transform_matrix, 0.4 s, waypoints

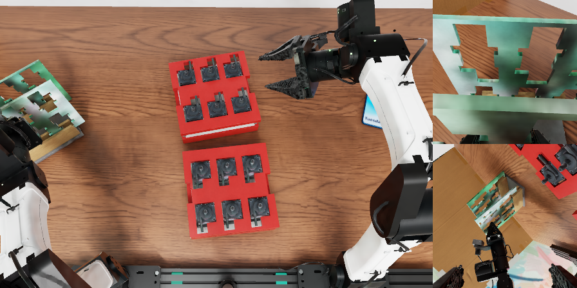R 403 -77 258, 13 87 -47, -62 -30 -72, 56. L 321 477 185, 70 50 -51, 58 -81 -1, 27. Camera 31 31 903, 32 0 -95, -1 -100 0
right matrix: 0.774 -0.620 0.128 0.403 -0.386 -0.303 0.871 -0.077 -0.501 -0.724 -0.474 0.258; gripper: 0.056
left matrix: 0.419 0.579 0.699 0.321 0.285 -0.815 0.505 0.477 0.862 -0.012 -0.506 0.185; gripper: 0.027

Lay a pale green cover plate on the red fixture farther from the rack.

right matrix: 0.774 -0.620 0.126 0.403 -0.385 -0.303 0.872 -0.077 -0.503 -0.724 -0.473 0.258; gripper: 0.055
left matrix: 0.372 0.361 0.856 0.330 0.062 -0.929 0.365 0.452 0.926 -0.082 -0.368 0.244; gripper: 0.000
